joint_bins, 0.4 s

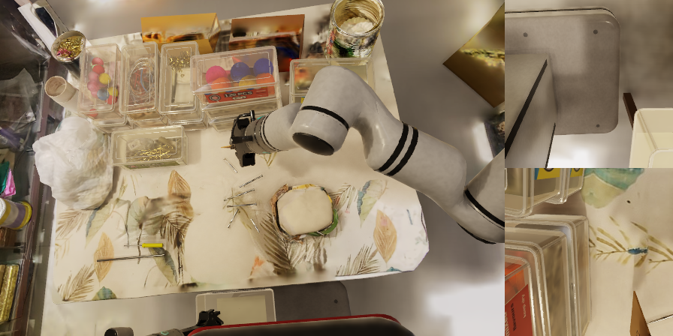R joints 58 112 -114 -79 46 72 143, 389 60 104, 27 42 -87, -95 -2 -30, 1. L joints 46 -114 114 123 140 84 -266, 38 128 -7, -1 -46 -89, 100 -2 0, 2. Camera 156 -19 715, 28 8 -96, -9 -99 -11

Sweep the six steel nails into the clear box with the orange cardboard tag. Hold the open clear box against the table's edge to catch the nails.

142 131 127 154 140 119 124 0 122 131 150 127 142 117 107 0
